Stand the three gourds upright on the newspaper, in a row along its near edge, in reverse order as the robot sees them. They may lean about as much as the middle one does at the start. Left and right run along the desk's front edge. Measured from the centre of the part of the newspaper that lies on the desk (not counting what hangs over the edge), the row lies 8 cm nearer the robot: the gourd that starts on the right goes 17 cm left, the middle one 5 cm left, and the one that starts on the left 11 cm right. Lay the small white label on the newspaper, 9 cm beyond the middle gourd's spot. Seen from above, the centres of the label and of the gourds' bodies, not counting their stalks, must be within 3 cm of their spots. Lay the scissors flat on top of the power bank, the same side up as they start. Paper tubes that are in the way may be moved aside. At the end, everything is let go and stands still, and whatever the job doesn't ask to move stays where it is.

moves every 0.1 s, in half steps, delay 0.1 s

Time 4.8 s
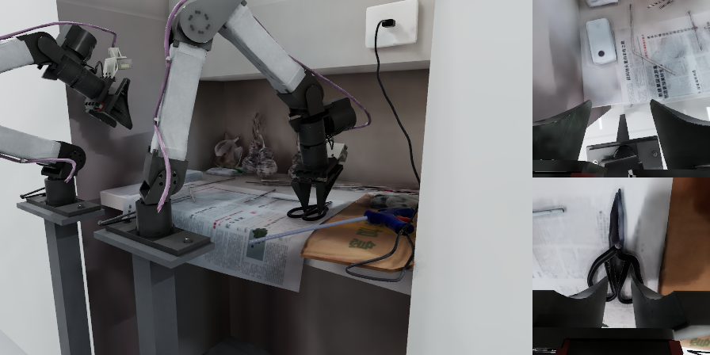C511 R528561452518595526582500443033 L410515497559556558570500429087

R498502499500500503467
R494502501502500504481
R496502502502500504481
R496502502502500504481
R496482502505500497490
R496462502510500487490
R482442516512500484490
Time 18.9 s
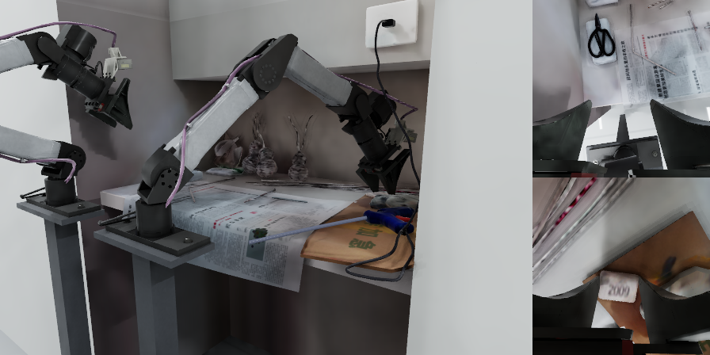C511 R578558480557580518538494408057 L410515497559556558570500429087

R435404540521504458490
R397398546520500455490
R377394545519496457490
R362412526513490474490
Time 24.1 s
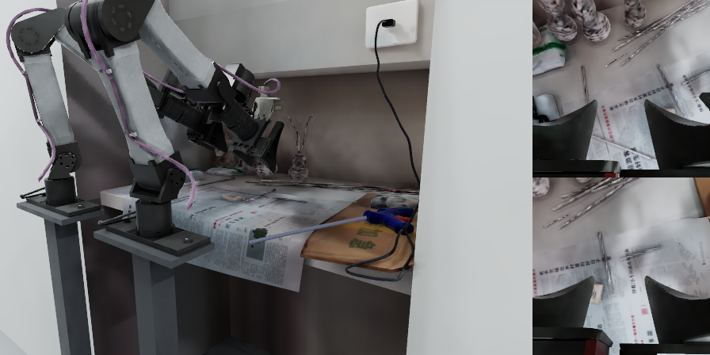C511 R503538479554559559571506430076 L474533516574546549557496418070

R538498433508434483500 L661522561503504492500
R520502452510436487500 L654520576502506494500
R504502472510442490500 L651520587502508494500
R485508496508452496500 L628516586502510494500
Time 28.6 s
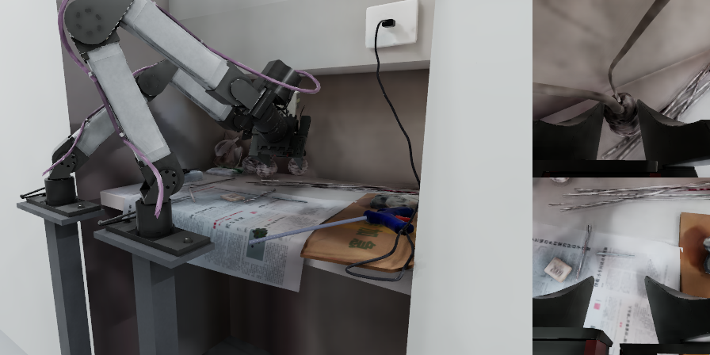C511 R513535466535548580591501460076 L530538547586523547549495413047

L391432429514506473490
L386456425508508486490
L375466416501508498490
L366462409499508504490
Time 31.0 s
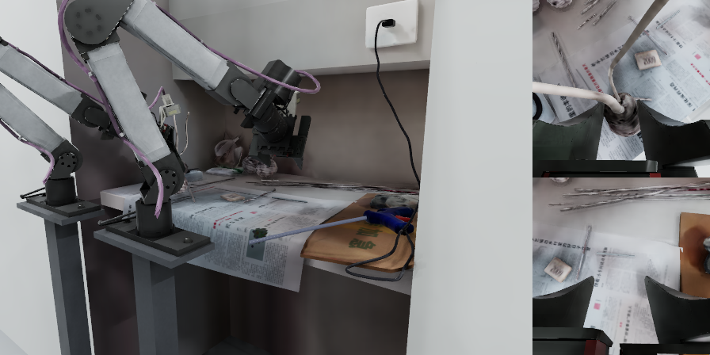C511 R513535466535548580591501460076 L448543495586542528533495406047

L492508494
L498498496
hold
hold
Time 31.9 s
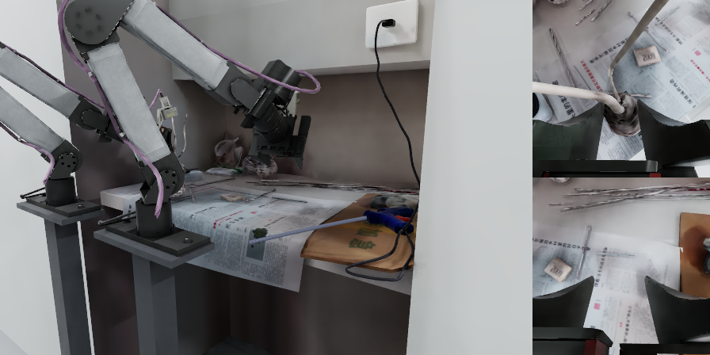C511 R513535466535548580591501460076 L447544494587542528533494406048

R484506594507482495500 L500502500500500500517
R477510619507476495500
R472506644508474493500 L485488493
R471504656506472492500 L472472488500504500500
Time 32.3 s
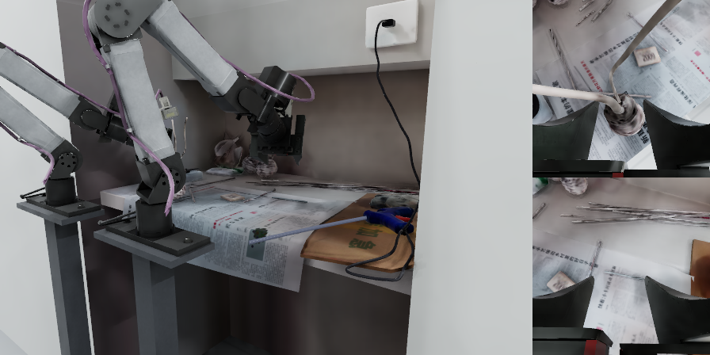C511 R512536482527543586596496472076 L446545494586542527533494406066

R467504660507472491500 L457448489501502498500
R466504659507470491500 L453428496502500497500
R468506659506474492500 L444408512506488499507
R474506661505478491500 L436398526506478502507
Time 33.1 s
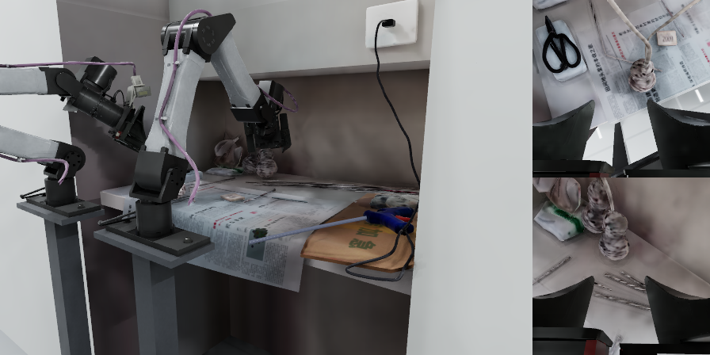C511 R504538537503535593599487502076 L422530496572555542553494416079

R500512584 L439428528504480511506
R500512561496504502500 L455444521504488511500
R497510533 L478462511505498507500
R494508518 L493472505506502502500
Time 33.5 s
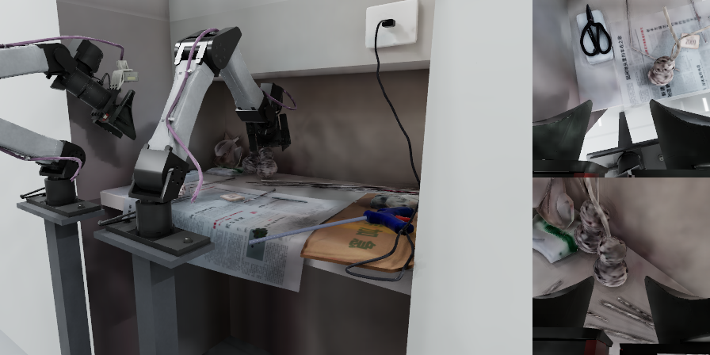C511 R505539551504537593599486502076 L411522501561560552566498425086

R490508510 L499478502
R488512508 L500480500
R488510508 L500480500
R487512507 L502480501
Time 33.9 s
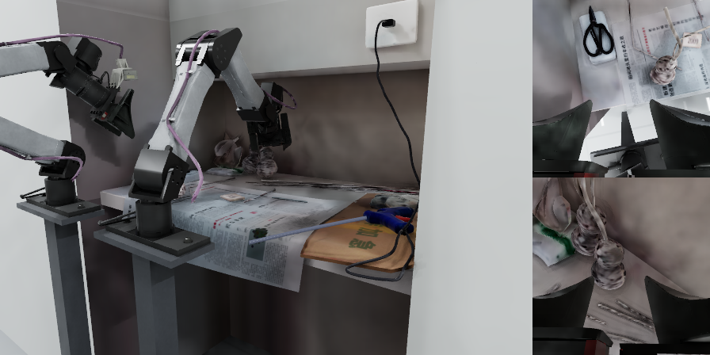C511 R506538552505536593599486500076 L410521501561560552566499425086

R488510506 L502484501
R493506502 L500492500
hold
hold
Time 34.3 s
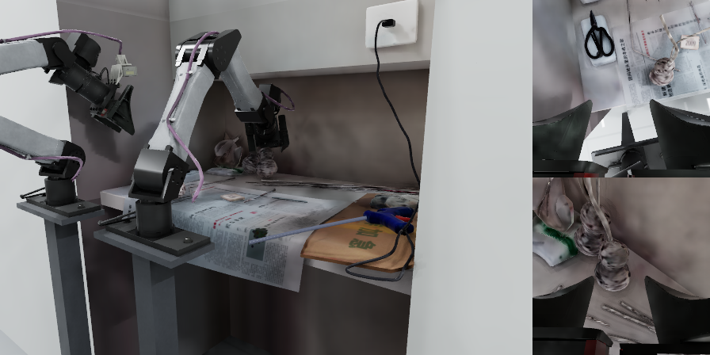C511 R504540553504537593599487501076 L411519501561559553565500424086

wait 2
R493504512
R484510523
R482514539
R484516549
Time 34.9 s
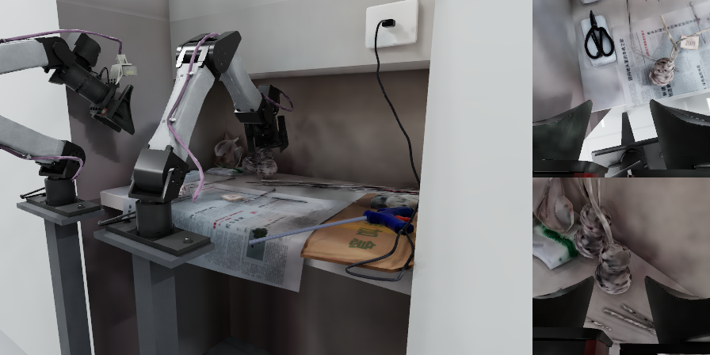C511 R503541555504537593599487501076 L411519501561559553565500424086

R495512552
R504510549
R505508539
R504506531
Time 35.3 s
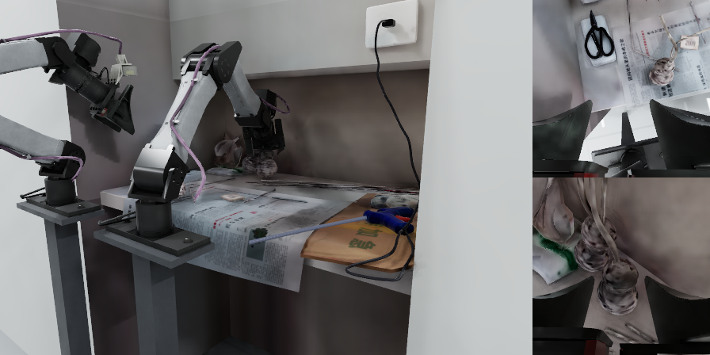C511 R502543564504538593599487501076 L411519501561559553565500424086

R502502517
R501500508
R500500503500500500460
R499500502500500500460
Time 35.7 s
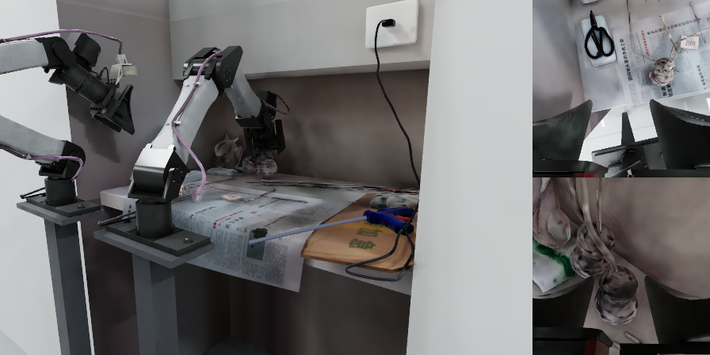C511 R502544566504537593599487501067 L411519501561559553565500424086

R499500502500500500460
R500500500500500500460
R500502500500500500460
R499500502500500500460
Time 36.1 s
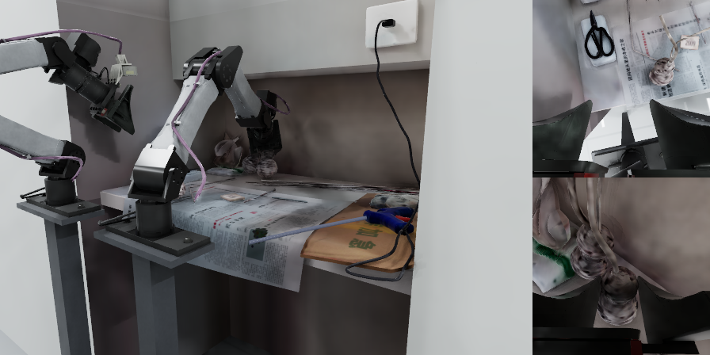C511 R502544566504537593599487501053 L411519501561559553565500424086

R505484504508508499490
R511466506514516498490
R514448498524526499490
R519442482527536498490
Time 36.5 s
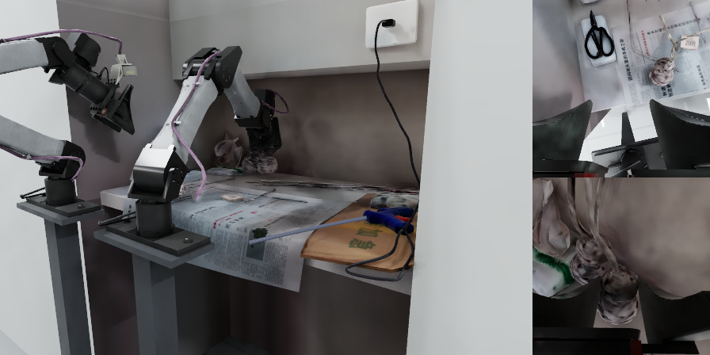C511 R503540569508531595599485497053 L411519501561559553565500424086

R515434456534540499490
R507412437542542495490
R485404416543526494490
R465414403539510495490
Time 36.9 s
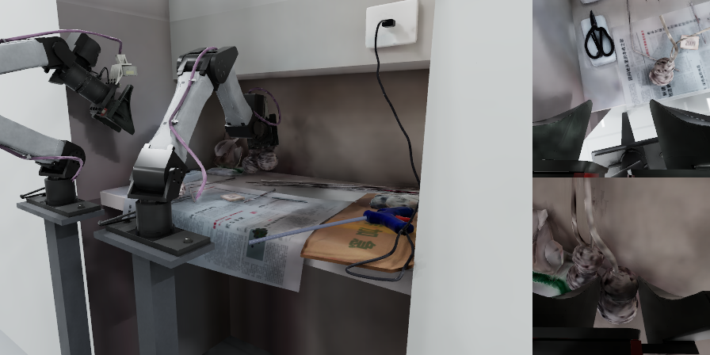C511 R503534565525511596596484477053 L411519501561559553565500424086

R458442382521506499490
R458464370506510502490
R458470350495518506490
R461466336491526505490
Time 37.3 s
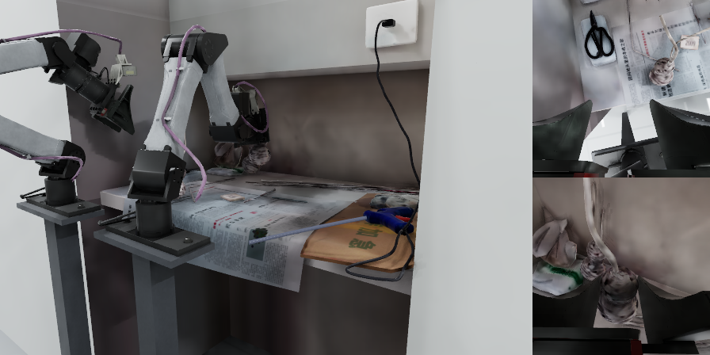C511 R496528547529502596595486471053 L411519501561559553565500424086

R466468327487534507490
R471476324487538507490
R475486322484540508490
R479492320484542508490
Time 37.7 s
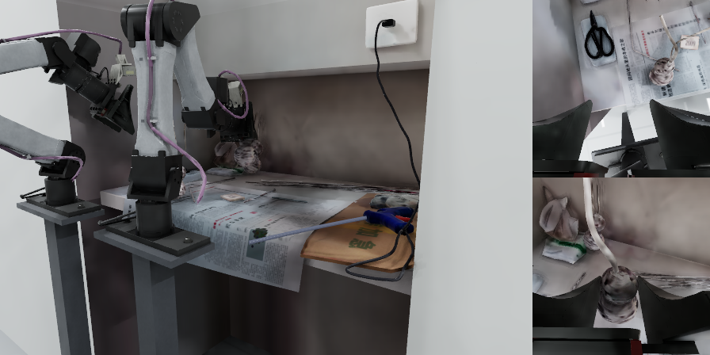C511 R488525520541515590591486461053 L411519501561559553565500424086

R474500324485544509490
R470508328488544508490
R464530356490544510490
R464546382493544509490
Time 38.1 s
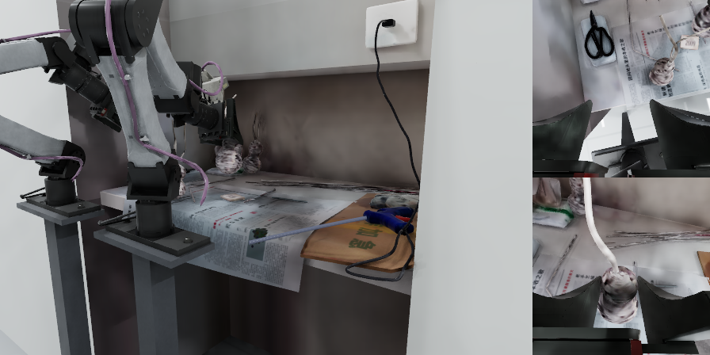C511 R479526494554529579584484449053 L411519501561559553565500424086

R474556413494540508490
R486556430498536506490
R500550449505530504490
R502552458504524501490
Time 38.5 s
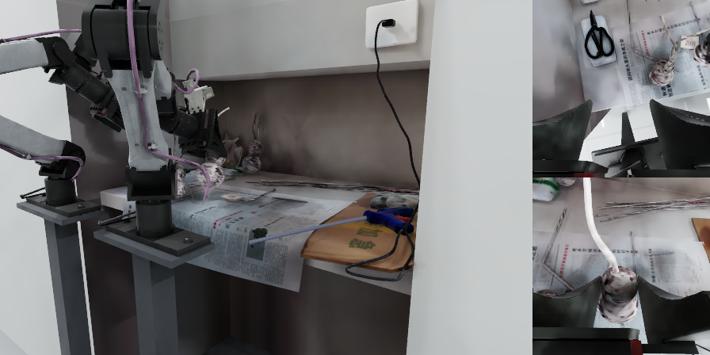C511 R471533483562537569578483439053 L411519501561559553565500424086

R509552463502518501490
R509548469501514498490
R510534475501510498490
R509526476500506497490
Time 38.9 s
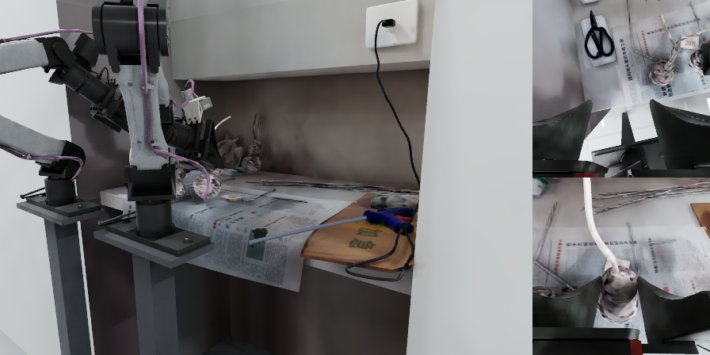C511 R471539480566536566574485434053 L411519501561559553565500424086

R509516479
R511514480
R509514482
R509514482
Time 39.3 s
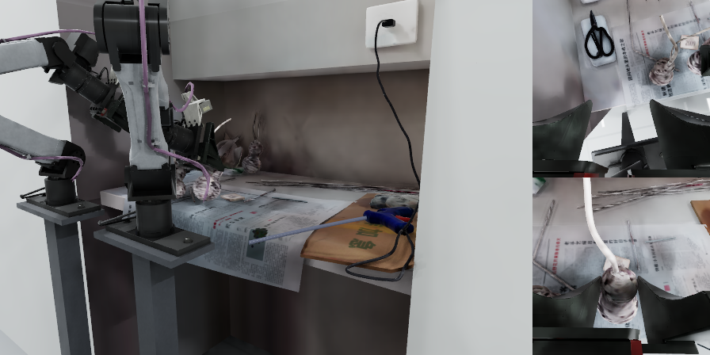C511 R471540479567536565573485433053 L411519501561559553565500424086

R508510483
R505502491
R502500497
hold
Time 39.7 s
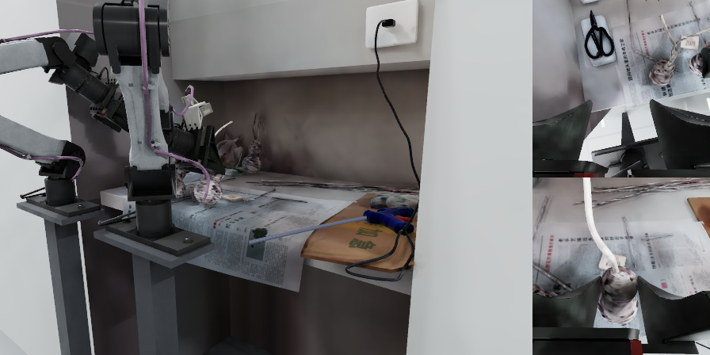C511 R472542477568536564572484433053 L411519501561559553565500424086

hold
hold
hold
hold
R500500500499500502520
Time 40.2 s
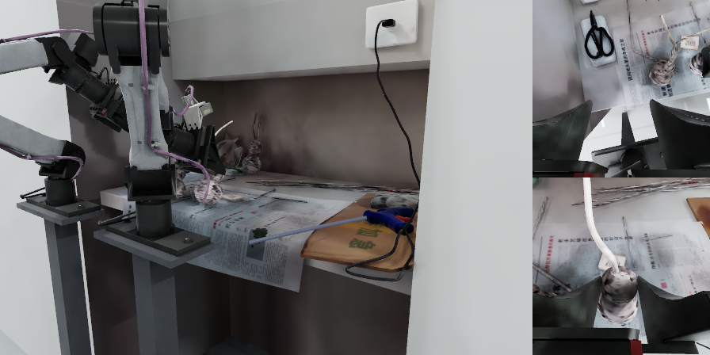C511 R472542477568535564572484432053 L411519501561559553565500424086

R500500500499500502520
R500500500499500502517
hold
hold
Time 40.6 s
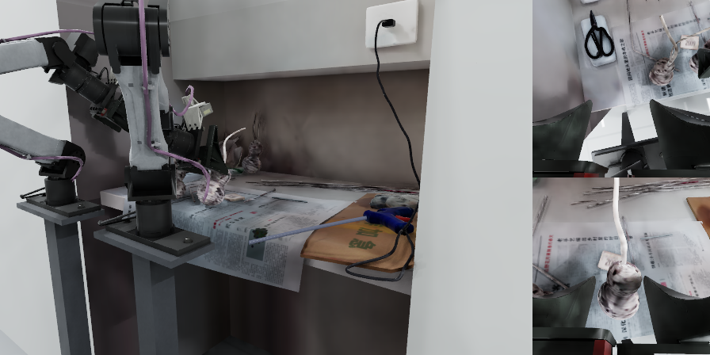C511 R472542477568536564572484432071 L411519501561559553565500424086

R498498503
R498496503
R485484493503496500500
R472472483504494498500
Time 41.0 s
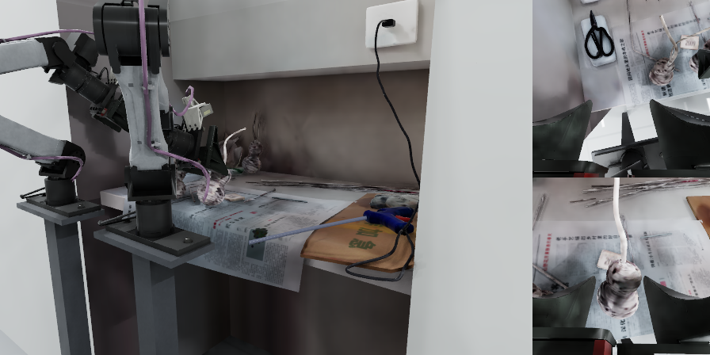C511 R472543476568537563572483433071 L411519501561559553565500424086

R461450475508492499500
R459434468513496500500
R486416466515500507500
R514410463514506514500
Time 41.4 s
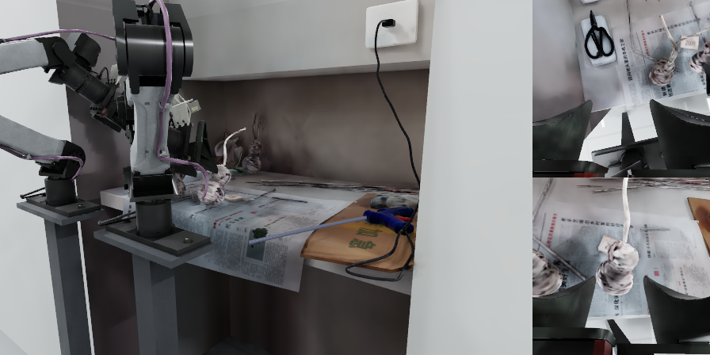C511 R466539469563540567577477441071 L411519501561559553565500424086

R544404454507508521500
R557404448497504526500
R555424467493490525500
R543442491491472521500
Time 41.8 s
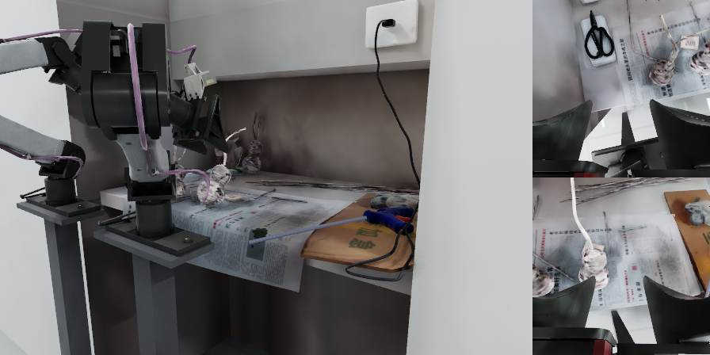C511 R476524458567544560571488430071 L411519501561559553565500424086

R529476538493446515500
R518490581501428508500
R511512624506408505500
R510532648512400504500
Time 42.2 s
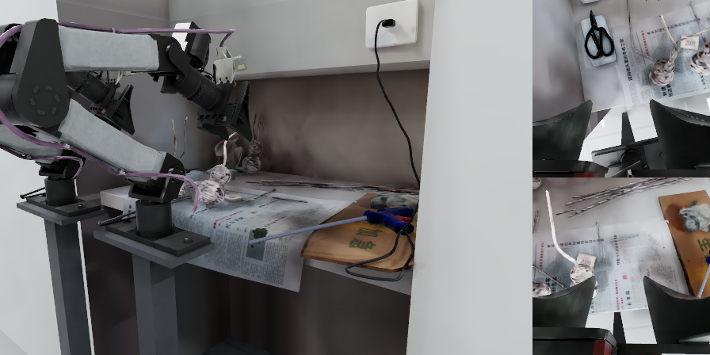C511 R488518461559547565576495435071 L411519501561559553565500424086

R510550658515394507500
R505566655514392508500
R506562650518394509500
R512536652528396507500
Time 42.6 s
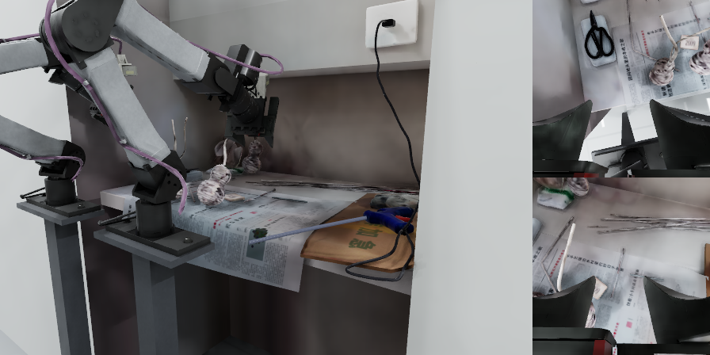C511 R497528486524544587596502473071 L411519501561559553565500424086

R522502658537400501500
R525498655540402501500
R519500653538414500500
R513498654537426499500
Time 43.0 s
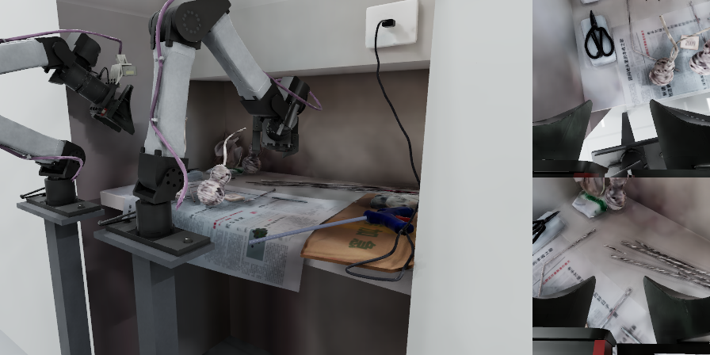C511 R506536513481533592598510517071 L411519501561559553565500424086

R491494656529450495500
R468492663521468496500
R447492660508496496500
R445496656497520500500
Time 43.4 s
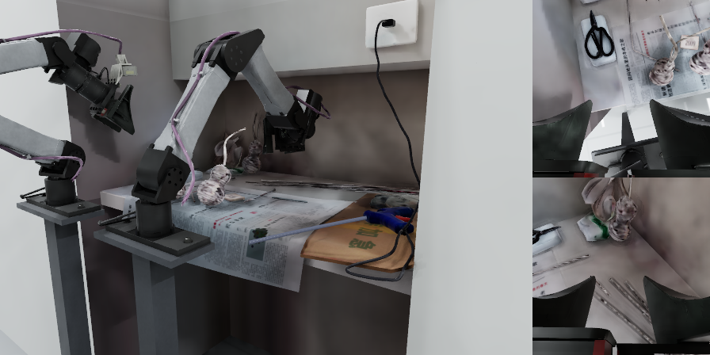C511 R507537539460522589591502540071 L411519501561559553565500424086

R454500635490536500500
R468502620488546498500
R489506588490544500500
R503510564493538499500
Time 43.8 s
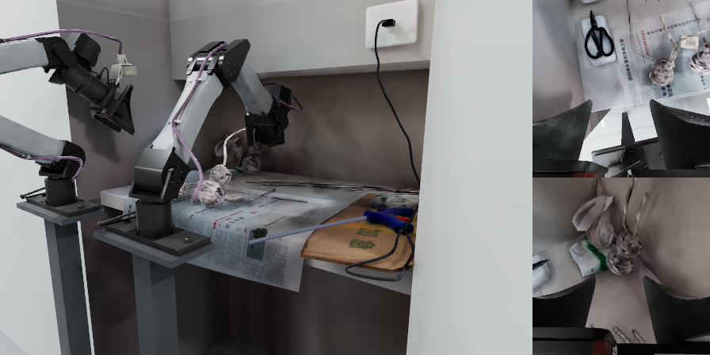C511 R495535561470525592595501530071 L411519501561559553565500424086

R513514536494526501500
R518514519494516501500
R517512511497510500500
R511506512
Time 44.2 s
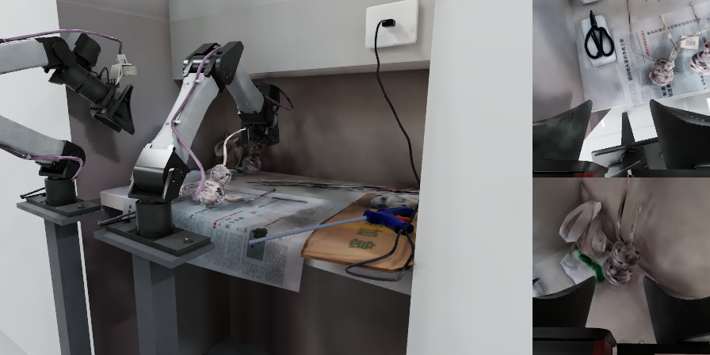C511 R494536566481528594598502519071 L411519501561559553565500424086

R507506511
R505506509
R505506507
R502502504
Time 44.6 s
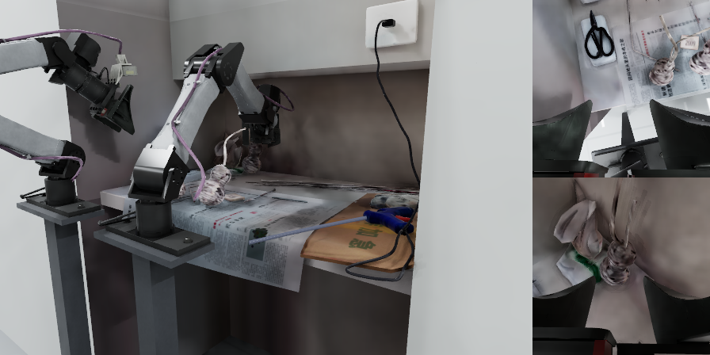C511 R495536567483529594599502517071 L411519501561559553565500424086

R502498504
R500496503
hold
hold
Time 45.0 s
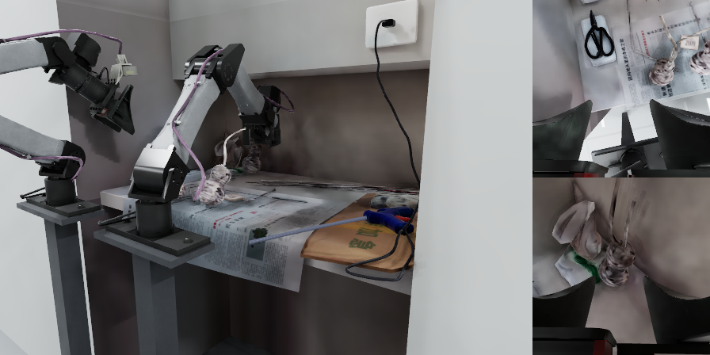C511 R495536567483528595599502517071 L411519501561559553565500424086

hold
R496506515
R495512529
R494518543
R486524550496500502500
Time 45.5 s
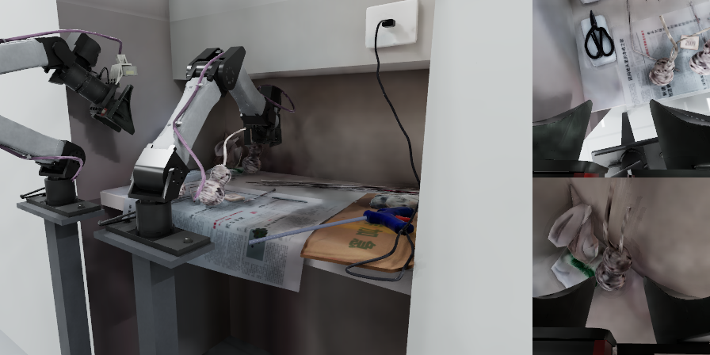C511 R496537571484527595599501517071 L411519501561559553565500424086

R480522551
R482518552
R488510541
R491508531
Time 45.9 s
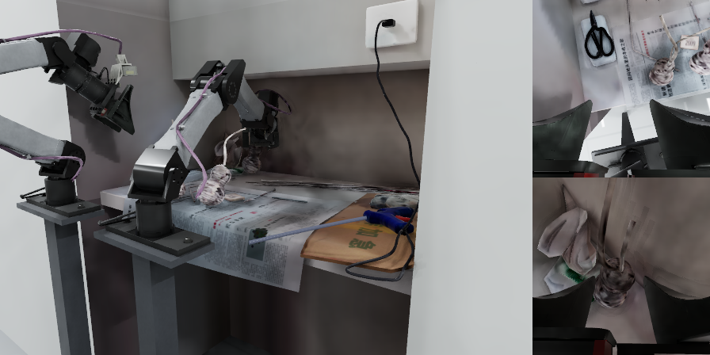C511 R494540579483528595598502517071 L411519501561559553565500424086

R495506516
R495504506
R496504502497500500460
R496504502497500500460
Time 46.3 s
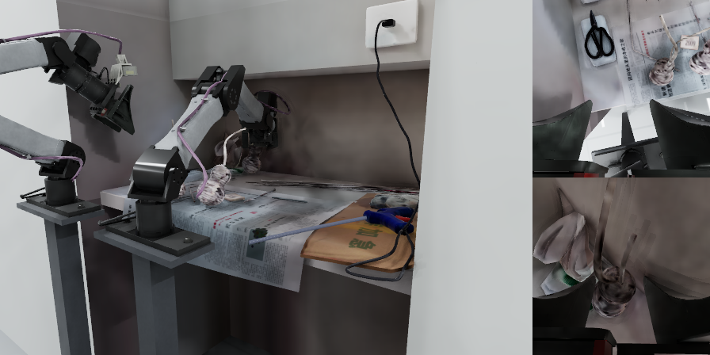C511 R494540582483528595599502517063 L411519501561559553565500424086

R496504502497500500460
R496506499497500500460
R496506499497500500460
R496504499497500500460
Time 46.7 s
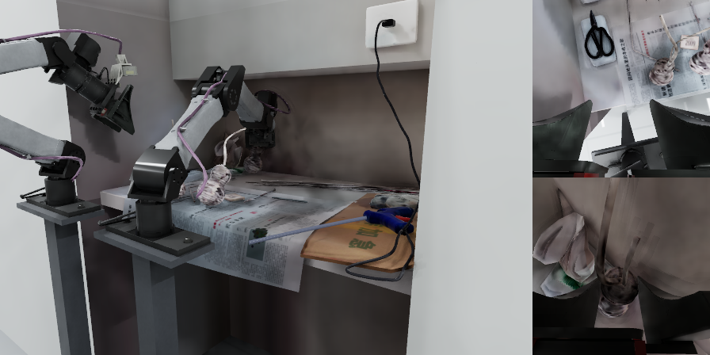C511 R494540582483528594599502517051 L411519501561559553565500424086

R498484499500500500490
R498466499501498498490
R506442489508490499490
R515420481517482501490
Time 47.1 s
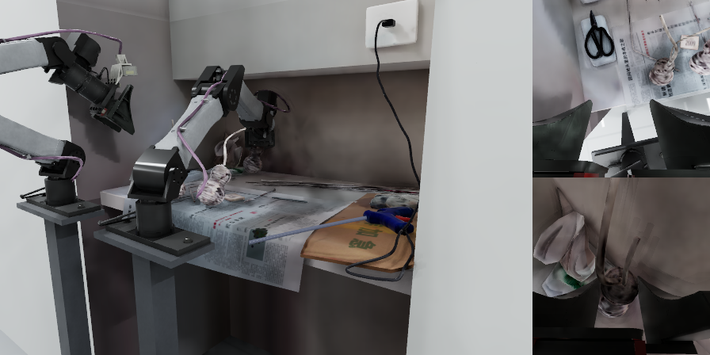C511 R493541582483530594599503517051 L411519501561559553565500424086

R520410455529476505490
R532400428539472508490
R531414387538476513490
R519426364536478516490
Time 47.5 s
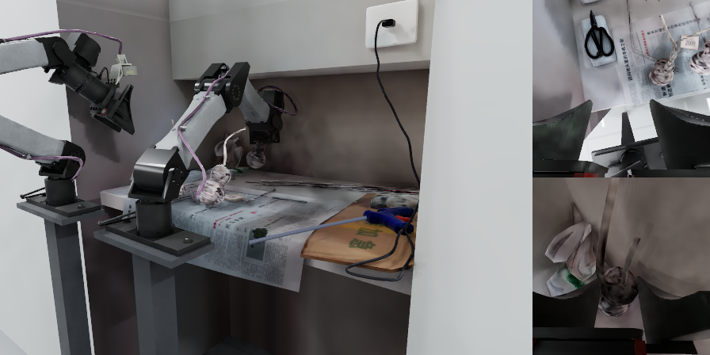C511 R498534577476514596597500525051 L411519501561559553565500424086

R502442353525484517490
R492454353516488518490
R492458346509498515490
R498462338504508511490
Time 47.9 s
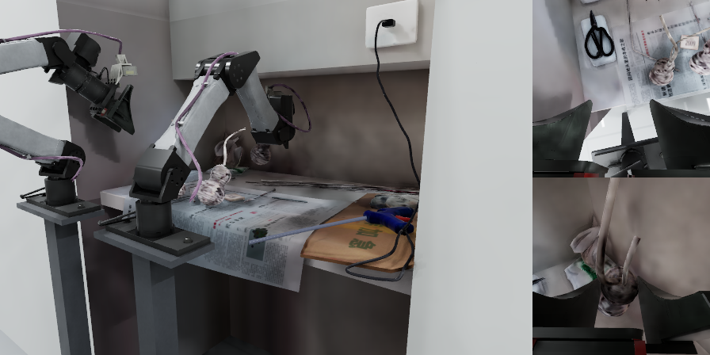C511 R501528556472496596596500528051 L411519501561559553565500424086

R504462327498520506490
R507464324494528501490
R508466323494532498490
R512470323495536493490
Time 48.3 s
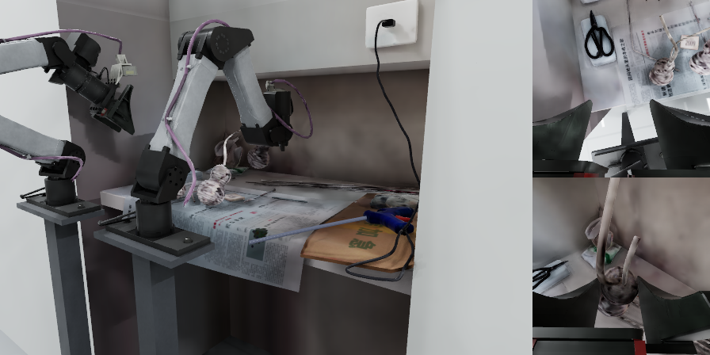C511 R501526529482499598598508518051 L411519501561559553565500424086

R518480323493538492490
R518488323492538491490
R514494322490540490490
R507498324489538488490
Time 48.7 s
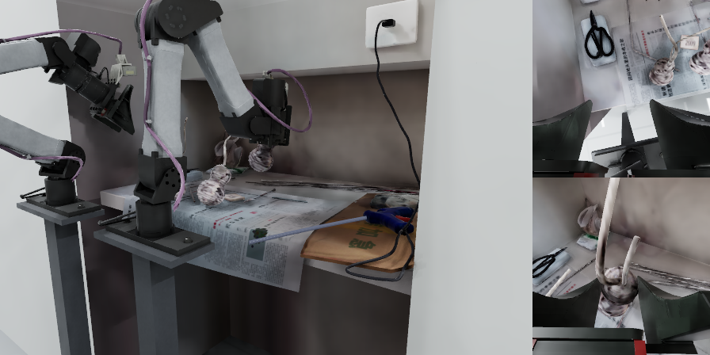C511 R504524500503505600600509496051 L411519501561559553565500424086

R497510327483538489490
R493520331480538489490
R483528351479534488490
R479534371479528488490
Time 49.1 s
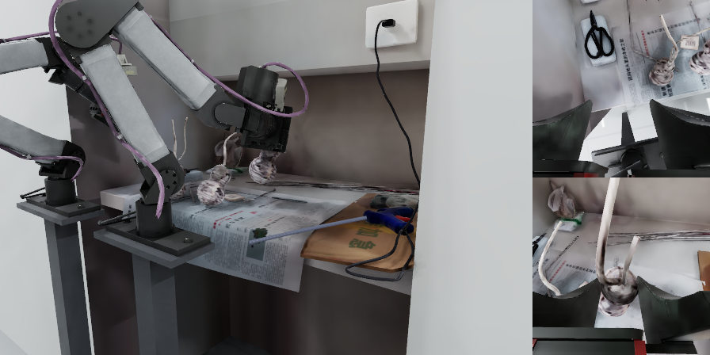C511 R505526471530518594594511468051 L411519501561559553565500424086

R479536407483518486490
R483536431487512487490
R482542455490504490490
R483546466493500492490
